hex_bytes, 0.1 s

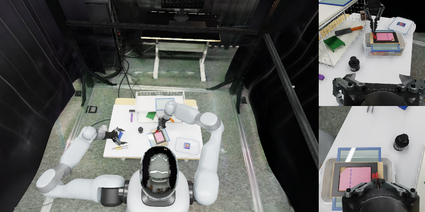R 3 1315 664, -33 94 -12, -33 1 94, 4. L -234 1264 581, 73 64 22, 29 0 -96, 101. Camera 1406, 1 82 57, 100 -1 0

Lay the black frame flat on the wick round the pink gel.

7FC8007FE7FC7ED80DD6C800800800800800800000
